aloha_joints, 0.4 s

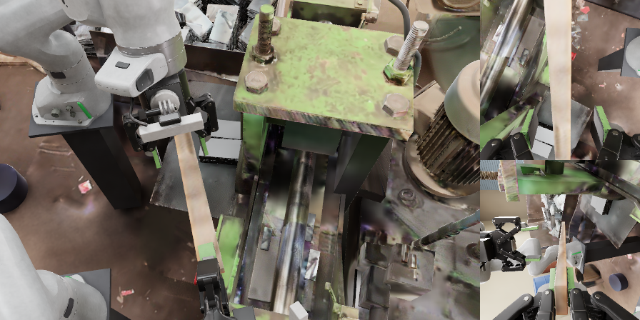R joints 28 -37 -62 -141 31 89 -30, 326 -317 383, -2 94 -34, 6 -34 -94, 13. L joints -55 -18 2 -130 -11 130 35, 297 -141 384, 6 -35 -93, -99 -16 -1, 74. Camera 347 -490 974, 7 48 -87, 99 -14 0
[-0.964, -0.310, 0.033, -2.269, -0.195, 2.267, 0.603, 0.85, 0.494, -0.654, -1.081, -2.465, 0.532, 1.557, -0.527, 0.15]

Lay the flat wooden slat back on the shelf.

[-0.971, -0.235, 0.041, -2.299, -0.232, 2.380, 0.686, 0.65, 0.494, -0.654, -1.081, -2.465, 0.532, 1.557, -0.527, 0.00]
